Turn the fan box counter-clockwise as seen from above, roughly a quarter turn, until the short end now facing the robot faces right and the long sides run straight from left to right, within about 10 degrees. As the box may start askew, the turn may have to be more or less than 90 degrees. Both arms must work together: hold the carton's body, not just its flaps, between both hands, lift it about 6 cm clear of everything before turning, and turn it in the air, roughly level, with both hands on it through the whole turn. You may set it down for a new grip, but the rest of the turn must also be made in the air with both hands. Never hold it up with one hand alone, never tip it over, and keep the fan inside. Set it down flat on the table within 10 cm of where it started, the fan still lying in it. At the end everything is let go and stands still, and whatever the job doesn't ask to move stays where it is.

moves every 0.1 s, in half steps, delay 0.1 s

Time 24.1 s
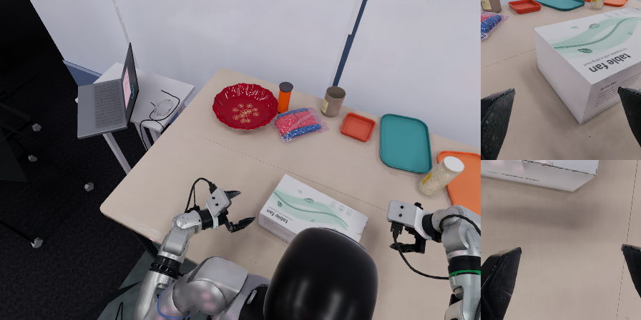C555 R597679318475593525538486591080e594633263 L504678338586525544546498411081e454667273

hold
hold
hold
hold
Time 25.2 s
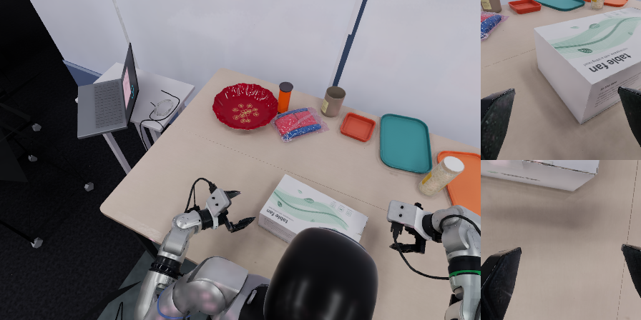C555 R597679318475593525538486591080e594633263 L504678338586525544546498411081e454667273

done
